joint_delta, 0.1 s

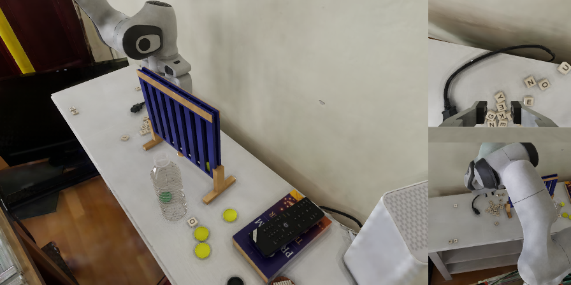R joints 14 57 -8 -98 14 147 39, 608 63 61, -12 -1 -99, 5 -100 0, 32. Camera 193 -576 566, 50 52 -69, 69 -72 -4

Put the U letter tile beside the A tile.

R483520493538513480527502
